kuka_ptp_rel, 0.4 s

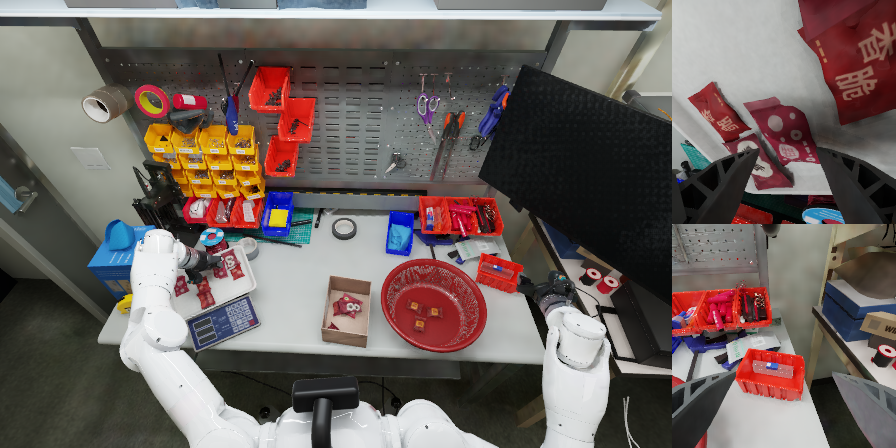R joints -143 -30 176 -104 74 59 4, 397 -638 260, 84 -28 -47, -32 -95 0, 77. L joints -28 -51 67 -42 63 -52 42, 616 400 107, 40 -28 -88, 8 96 -27, 46. Camera -126 -18 1120, 67 -3 -74, -6 -100 -2

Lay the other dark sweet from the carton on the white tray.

L: PTP_REL {A1 -14.44, A2 -4.05, A3 9.82, A4 -12.32, A5 -24.93, A6 -7.26, A7 -18.96}
L: GRIP(47.3)
